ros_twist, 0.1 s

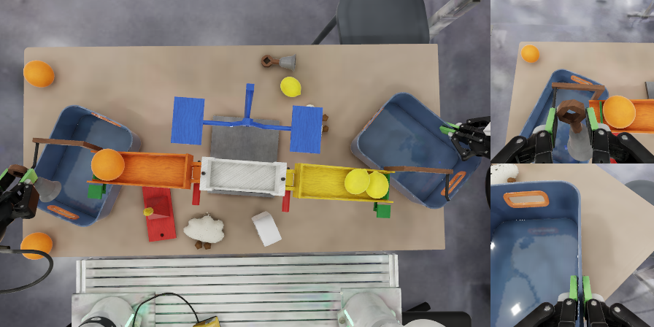R 574 -549 98, 43 52 -74, 75 -66 -2, 4. L 461 403 320, 69 -5 -72, 0 -100 7, 34. Camera 460 -8 931, 3 -2 -100, -1 -100 2

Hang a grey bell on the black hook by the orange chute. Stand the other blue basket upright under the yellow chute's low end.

right_twist: {linear: {x: -0.236, y: 0.053, z: -0.001}, angular: {x: -0.04, y: 0.00, z: -0.29}}
right_gripper: {position: 0.000}
left_twist: {linear: {x: -0.039, y: 0.082, z: -0.178}, angular: {x: 0.62, y: -0.36, z: -0.29}}
left_gripper: {position: 0.000}
